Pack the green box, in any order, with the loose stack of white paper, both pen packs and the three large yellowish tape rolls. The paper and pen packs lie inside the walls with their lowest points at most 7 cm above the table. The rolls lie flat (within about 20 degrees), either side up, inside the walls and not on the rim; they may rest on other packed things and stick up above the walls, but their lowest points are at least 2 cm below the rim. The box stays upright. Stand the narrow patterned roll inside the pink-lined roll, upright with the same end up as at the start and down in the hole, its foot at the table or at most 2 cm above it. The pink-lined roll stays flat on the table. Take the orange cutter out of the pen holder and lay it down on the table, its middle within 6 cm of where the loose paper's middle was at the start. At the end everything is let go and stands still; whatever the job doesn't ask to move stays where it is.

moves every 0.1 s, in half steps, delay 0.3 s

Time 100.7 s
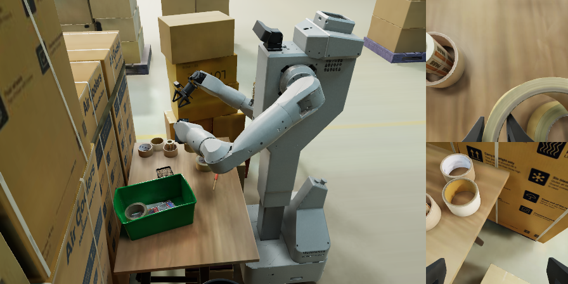C534 R434734704435565461449500586079e561741684 L454753626499581558600500502019e505688500

L476476429500506502490e519484458
L478476429500506502490e521488460
L480482429498504500490
L486486428498506498490
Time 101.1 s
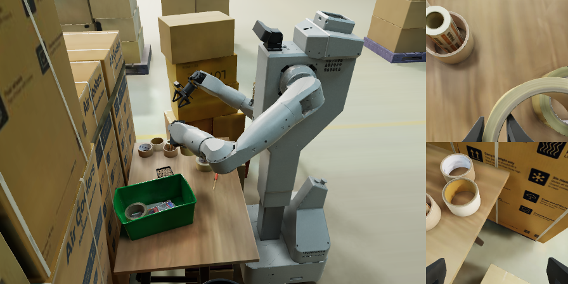C534 R434734704435565461449500586079e561741684 L450748612501582558600500498019e507682491

L478482427498506500490
L472480426498506502490
L470486424498506502490e520490470
L476490425e521496472
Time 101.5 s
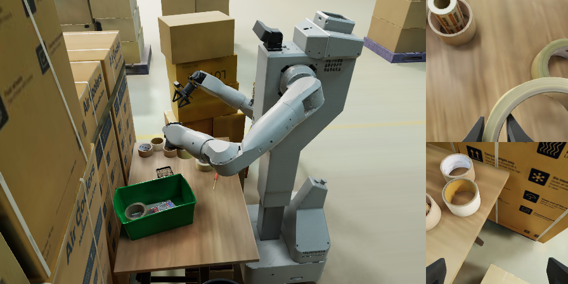C534 R434734704435565461449500586079e561741684 L448743600505581558600499492019e510678484

L478498427500504500490
L485506424498506498490
L481508423496506498490
L481506423498506498490
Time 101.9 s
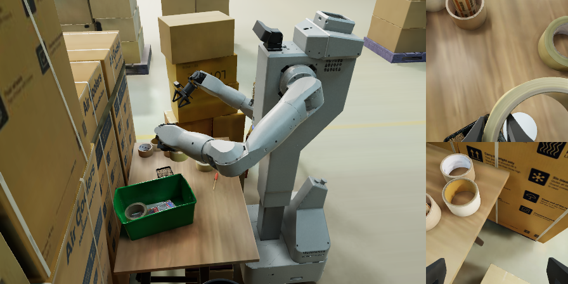C534 R434734704435565461449500586079e561741684 L441737586505581558599502488019e513674478

L472498424498504502490
L472500424498504502490e516500486
L477504423498506500490e514504487
L480506425500504498490
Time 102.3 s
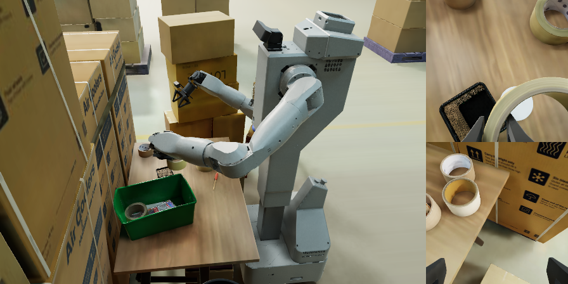C534 R434734704435565461449500586079e561741684 L439740572510581558598500483019e516672474

L485512424498504498490
L483510424496506498490
L480508425496506500490
L478504427498506500490
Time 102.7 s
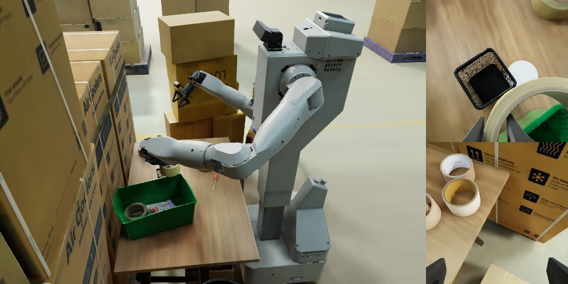C534 R434734704435565461449500586079e561741684 L433737560511581558598502479019e517671472

L478504429
L478510431498504500490
L485520440
L488528448498504500490
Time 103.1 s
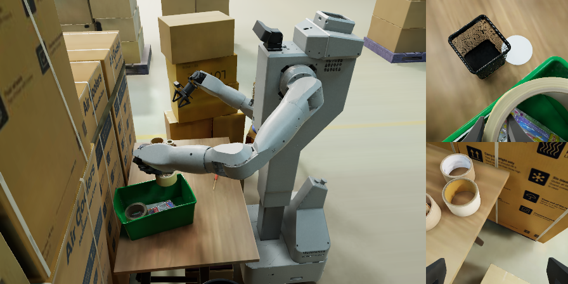C534 R434734704435565461449500586079e561741684 L430740545515581556596500473019e518671471

L492542463
L495550475498504498490
L502562486
L505570493
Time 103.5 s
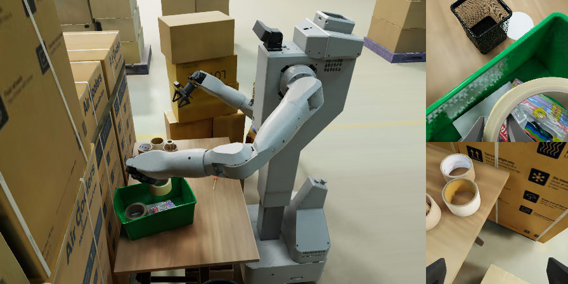C534 R434734704435565461449500586079e561741684 L426742532515581556596502472019e518671471

L506574497
L504572498498502498490e495542528
L506566501e495540528
L507562505
